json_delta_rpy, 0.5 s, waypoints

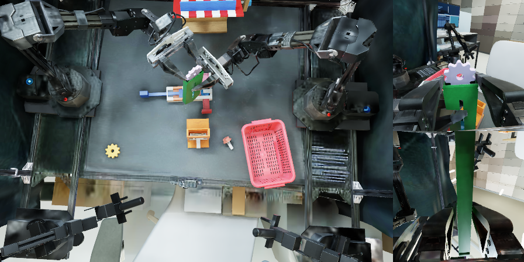R -16 10 211, -67 74 -5, -74 -67 1, 17. L -4 11 296, -73 -68 6, -67 73 10, 52. Camera -311 -21 1048, 18 1 -98, 6 -100 0

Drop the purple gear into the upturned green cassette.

{"right": {"rotation": {"roll": -0.1, "pitch": -0.1, "yaw": -0.1}, "grip": 0.03}, "left": {"position": {"x": 0.7, "y": -0.4, "z": -0.3}, "rotation": {"roll": -0.3, "pitch": 0.0, "yaw": -0.1}, "grip": 1.00}}
